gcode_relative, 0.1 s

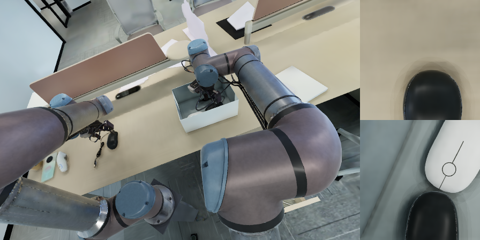R 542 273 333, -5 -12 -99, 37 92 -13, 73. L 144 729 326, 0 -1 -100, -69 72 0, 82. Camera 88 -1 1012, 35 45 -82, 49 -84 -25

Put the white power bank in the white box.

T1 G91 G1 X0.0 Y0.0 Z-0.5 A0.0 B0.0 C0.0 S72.7
T2 G91 G1 X0.0 Y0.0 Z0.0 A0.0 B0.0 C0.0 S81.8
